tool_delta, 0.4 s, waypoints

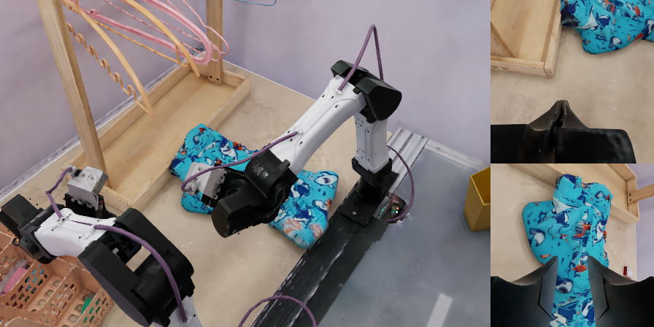R -48 798 673, -60 39 70, 37 -64 67, 36. L -282 799 590, 39 36 85, 91 -3 -41, 0. Camera 947, 0 74 68, 100 0 0

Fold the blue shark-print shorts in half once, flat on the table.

done
